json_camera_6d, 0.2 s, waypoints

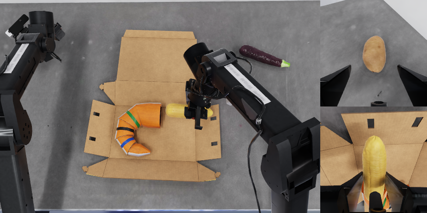R 81 12 855, -21 44 87, -9 88 -47, 37. L -391 -196 980, -44 -17 88, 63 -76 17, 85. Camera 848, -1 -46 -89
{"right": {"position": [0.081, 0.012, 0.855], "rotation": [0.974, 0.175, 0.144, -0.089, 0.880, -0.467], "gripper": 0.037}, "left": {"position": [-0.391, -0.196, 0.980], "rotation": [-0.642, -0.632, -0.434, 0.631, -0.757, 0.169], "gripper": 0.085}}

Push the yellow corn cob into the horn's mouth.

{"right": {"position": [0.081, 0.012, 0.855], "rotation": [0.974, 0.176, 0.144, -0.090, 0.880, -0.467], "gripper": 0.000}, "left": {"position": [-0.391, -0.196, 0.980], "rotation": [-0.642, -0.631, -0.435, 0.631, -0.757, 0.168], "gripper": 0.086}}
